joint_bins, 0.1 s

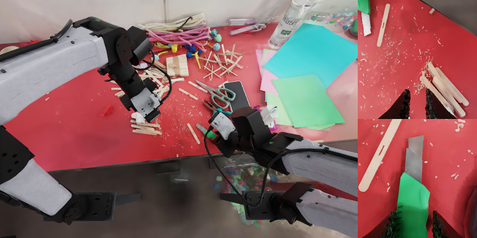R joints 34 77 22 -1 -9 -12, 220 -135 16, 37 42 -83, 74 -67 -1, 34. L joints -29 110 93 -76 25 113, 268 78 133, -26 -34 -90, -63 77 -11, 17. Camera 46 -8 582, 40 1 -91, -1 -100 -1

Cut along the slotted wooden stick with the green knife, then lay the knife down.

128 128 128 128 128 128 0 128 128 128 128 128 128 49
